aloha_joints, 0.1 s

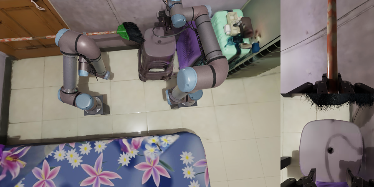R joints 93 -89 96 -97 -89 94, 487 -237 784, 0 1 -100, 100 0 0, 60. L joints 65 -43 139 -296 -76 -68, 516 381 756, 93 -16 34, 37 22 -90, 21. Camera -199 17 1824, 20 -2 -98, -8 -100 0
[1.141, -0.753, 2.425, -5.171, -1.333, -1.189, 0.24, 1.627, -1.556, 1.680, -1.701, -1.561, 1.642, 0.69]

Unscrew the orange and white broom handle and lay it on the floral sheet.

[0.952, -0.489, 2.130, -5.503, -1.275, -1.103, 0.00, 1.627, -1.556, 1.680, -1.701, -1.561, 1.642, 0.69]
